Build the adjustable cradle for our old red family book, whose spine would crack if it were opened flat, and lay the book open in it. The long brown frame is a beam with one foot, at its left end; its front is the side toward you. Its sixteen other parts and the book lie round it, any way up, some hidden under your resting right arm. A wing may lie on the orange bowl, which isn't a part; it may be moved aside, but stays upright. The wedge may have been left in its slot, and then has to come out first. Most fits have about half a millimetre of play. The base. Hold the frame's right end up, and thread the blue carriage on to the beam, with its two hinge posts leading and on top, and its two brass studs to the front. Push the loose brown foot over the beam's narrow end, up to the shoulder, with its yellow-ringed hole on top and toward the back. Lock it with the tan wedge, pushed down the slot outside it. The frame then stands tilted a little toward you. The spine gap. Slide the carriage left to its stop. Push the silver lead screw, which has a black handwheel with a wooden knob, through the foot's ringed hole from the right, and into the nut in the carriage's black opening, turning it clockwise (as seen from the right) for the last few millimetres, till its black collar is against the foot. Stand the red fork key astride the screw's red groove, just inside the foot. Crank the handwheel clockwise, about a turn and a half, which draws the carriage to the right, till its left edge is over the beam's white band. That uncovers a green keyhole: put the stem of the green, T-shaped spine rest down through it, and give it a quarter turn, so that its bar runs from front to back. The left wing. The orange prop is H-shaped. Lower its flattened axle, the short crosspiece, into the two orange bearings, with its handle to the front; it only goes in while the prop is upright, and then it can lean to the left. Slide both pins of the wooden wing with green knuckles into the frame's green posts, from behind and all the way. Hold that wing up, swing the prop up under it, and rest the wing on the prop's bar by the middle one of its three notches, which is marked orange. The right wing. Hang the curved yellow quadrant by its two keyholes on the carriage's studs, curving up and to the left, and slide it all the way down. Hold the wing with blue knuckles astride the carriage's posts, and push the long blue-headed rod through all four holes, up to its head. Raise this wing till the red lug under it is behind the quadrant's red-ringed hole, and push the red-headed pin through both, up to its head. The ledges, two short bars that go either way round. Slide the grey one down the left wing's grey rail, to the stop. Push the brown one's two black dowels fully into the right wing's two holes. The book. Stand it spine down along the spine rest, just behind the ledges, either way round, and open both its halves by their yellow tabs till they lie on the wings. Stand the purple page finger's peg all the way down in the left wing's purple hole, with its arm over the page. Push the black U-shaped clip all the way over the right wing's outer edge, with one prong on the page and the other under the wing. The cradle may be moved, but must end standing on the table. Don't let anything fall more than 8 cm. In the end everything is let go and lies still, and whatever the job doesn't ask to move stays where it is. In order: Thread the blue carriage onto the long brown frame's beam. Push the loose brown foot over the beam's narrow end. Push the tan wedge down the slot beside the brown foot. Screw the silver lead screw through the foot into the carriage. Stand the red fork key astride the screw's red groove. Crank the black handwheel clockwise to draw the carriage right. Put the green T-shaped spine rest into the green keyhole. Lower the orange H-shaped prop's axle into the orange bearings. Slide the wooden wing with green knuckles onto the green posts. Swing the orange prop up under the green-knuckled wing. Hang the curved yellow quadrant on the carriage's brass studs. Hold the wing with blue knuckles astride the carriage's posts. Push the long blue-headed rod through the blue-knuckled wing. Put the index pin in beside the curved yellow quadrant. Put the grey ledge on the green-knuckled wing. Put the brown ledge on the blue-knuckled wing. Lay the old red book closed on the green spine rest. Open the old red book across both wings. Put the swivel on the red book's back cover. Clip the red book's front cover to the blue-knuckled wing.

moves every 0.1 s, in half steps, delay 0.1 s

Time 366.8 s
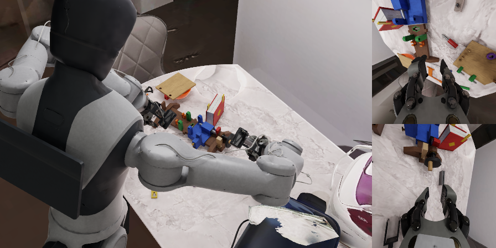C546 R558825536466561571553450569031e555739432 L473824566539588528441547435030e379737572

L433498530487486513500
L459496520492490506500
L461496520494492506500e464502496
L443498521489490511500e456500494
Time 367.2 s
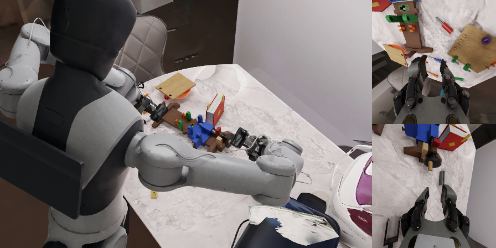C546 R558825536466561571553450569031e555739432 L462823570530592524442537427030e372735572

L431502528487486511500
L459500518492492506500
L459498520492492508500
L443500523489488511500
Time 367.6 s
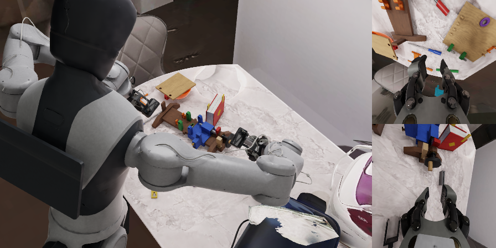C546 R558825537465561571553450569031e555739432 L451824574522596518445527421030e364734571

L432498536489484513500
L457498522492490508500
L457498524494490506500
L441500523489490511500
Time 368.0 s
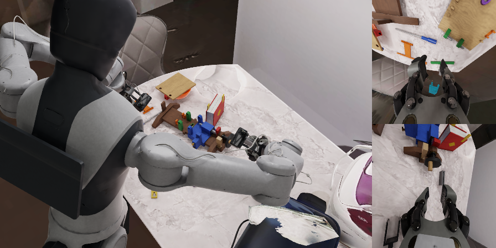C546 R558825537465561571553450569031e555739432 L441824578514598512450517415030e358732569

L430502534489486513500
L455500524494490508500e478506491
L459502518494492508500e482508491
L459504514490492507500
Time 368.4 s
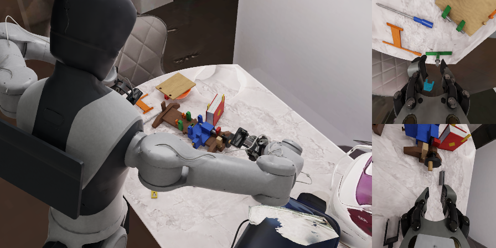C546 R558825537465561571553450569031e555739432 L429823582506600506454508411030e353731568

L457504520492490506500
L465502516494492506500
L473502513494494506500
L481502511496494504500
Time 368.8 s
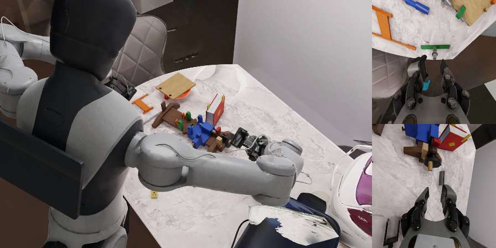C546 R558825537465561571553450569031e555739432 L422824585501600501459501409030e350731566

L488508507
L494514502
L494518502
L494518500
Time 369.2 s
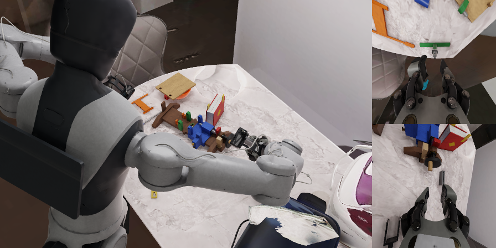C546 R558825537465561571553450569031e555739432 L420825586500600500460500408030e350731566

L496518500
L496518500
L496512500
L498506500
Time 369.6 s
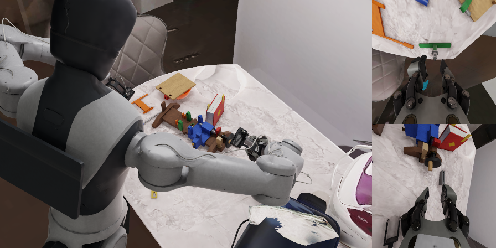C546 R558825537465561571553450569031e555739432 L419828586500600500460500408030e350732566

hold
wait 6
L498510498
L496518496
L496516496
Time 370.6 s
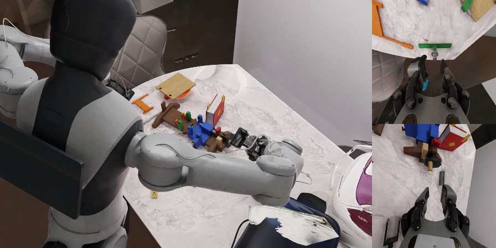C546 R558825537465561571553450569031e555739432 L419830586500600500461500408030e350732566

L498514498
L500514500
L500514498
L500512498
